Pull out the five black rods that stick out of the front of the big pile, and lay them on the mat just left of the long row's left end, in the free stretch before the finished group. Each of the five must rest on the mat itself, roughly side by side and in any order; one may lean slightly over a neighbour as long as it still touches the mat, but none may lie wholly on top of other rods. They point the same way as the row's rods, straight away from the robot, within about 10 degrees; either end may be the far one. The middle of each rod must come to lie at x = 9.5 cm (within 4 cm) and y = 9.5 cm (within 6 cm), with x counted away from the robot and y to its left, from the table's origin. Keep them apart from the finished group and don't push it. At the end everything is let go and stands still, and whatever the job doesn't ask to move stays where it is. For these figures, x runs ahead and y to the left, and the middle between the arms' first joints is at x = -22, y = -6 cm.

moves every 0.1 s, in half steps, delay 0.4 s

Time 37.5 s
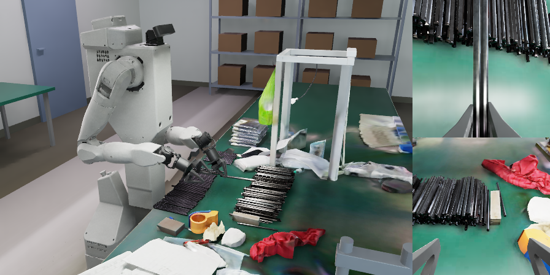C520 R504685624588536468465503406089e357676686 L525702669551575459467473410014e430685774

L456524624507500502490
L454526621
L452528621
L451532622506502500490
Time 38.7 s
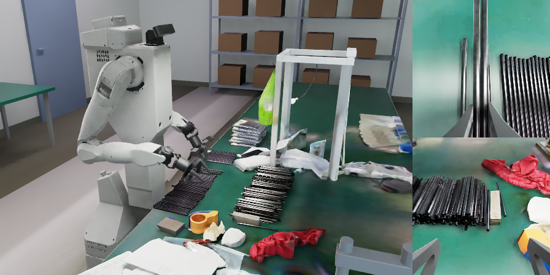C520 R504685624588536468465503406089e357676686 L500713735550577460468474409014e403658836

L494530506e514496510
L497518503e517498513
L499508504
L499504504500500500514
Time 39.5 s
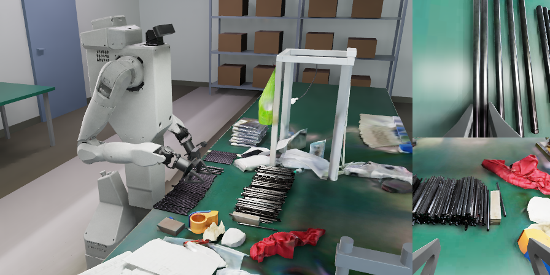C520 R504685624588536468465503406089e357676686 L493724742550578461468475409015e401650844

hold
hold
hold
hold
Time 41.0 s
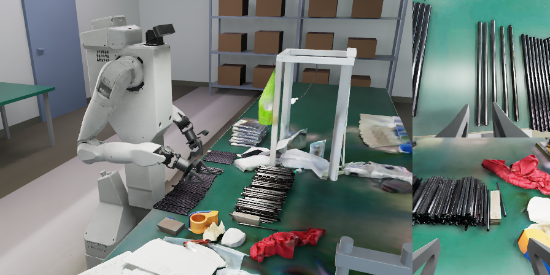C520 R504685624588536468465503406089e357676686 L494705747550578461468475409023e402643852

hold
hold
L496502499
hold
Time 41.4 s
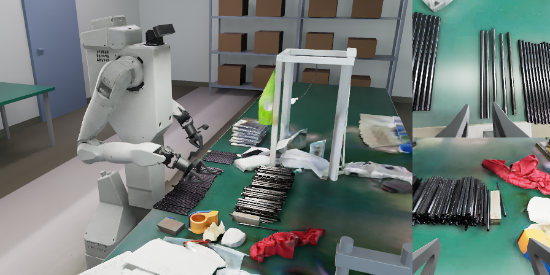C520 R504685624588536468465503406089e357676686 L495700749550577462467476409023e403639855

hold
hold
hold
hold
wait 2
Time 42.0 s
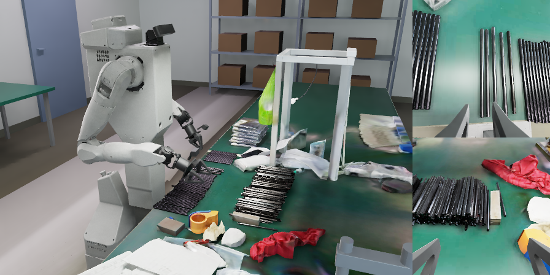C520 R504685624588536468465503406089e357676686 L495701749550578462467476409023e403639855

hold
hold
hold
hold
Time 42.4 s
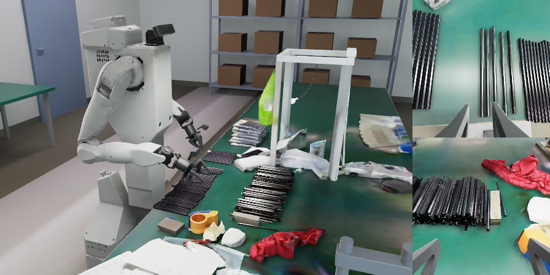C520 R504685624588536468465503406089e357676686 L495701749550578462467476409023e403639855

hold
hold
hold
hold
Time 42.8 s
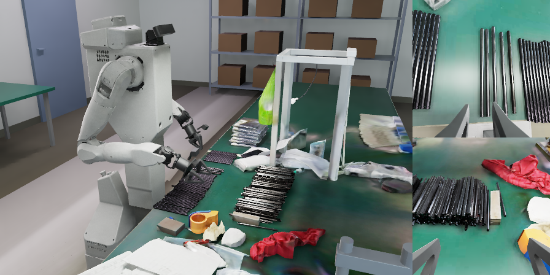C520 R504685624588536468465503406089e357676686 L495701749550578462467476409023e403639855

done
